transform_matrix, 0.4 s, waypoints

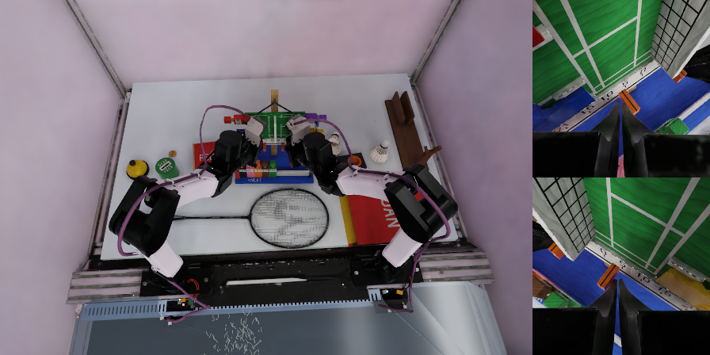R 377 -38 118, 80 49 -36, 53 -85 2, 0. L 382 46 125, 73 -58 -36, -63 -78 -3, 0. Camera -184 38 978, 47 -1 -88, -4 -100 -2
right matrix: 0.297 0.526 0.797 0.377 0.203 -0.850 0.486 -0.038 0.933 0.018 -0.359 0.118; gripper: 0.000
left matrix: 0.261 -0.627 0.734 0.382 -0.245 -0.778 -0.578 0.046 0.934 -0.029 -0.356 0.125; gripper: 0.000

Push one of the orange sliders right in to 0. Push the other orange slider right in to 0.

right matrix: 0.282 0.539 0.794 0.379 0.176 -0.842 0.509 -0.018 0.943 -0.003 -0.332 0.128
left matrix: 0.267 -0.617 0.740 0.383 -0.209 -0.787 -0.581 0.023 0.941 0.001 -0.339 0.128
